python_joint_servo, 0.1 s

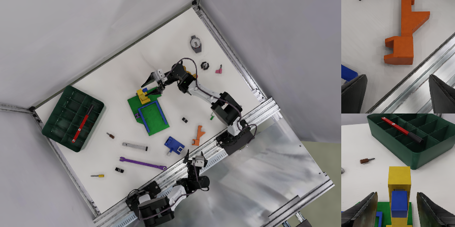R joints 14 116 75 42 -67 1, 445 -30 219, 16 99 0, 99 -16 0, 45. L joints -104 100 34 27 -55 -34, 40 -67 54, 69 -64 -35, -68 -74 1, 67. Camera 205 -15 1425, 6 -4 -100, -56 -83 0
right.servo_j([0.251, 2.025, 1.302, 0.734, -1.162, 0.021])
right.gripper.move(0.045)
left.servo_j([-1.813, 1.747, 0.595, 0.475, -0.959, -0.590])
left.gripper.move(0.067)

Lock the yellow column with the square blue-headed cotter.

right.gripper.move(0.046)
left.servo_j([-1.813, 1.747, 0.595, 0.477, -0.959, -0.590])
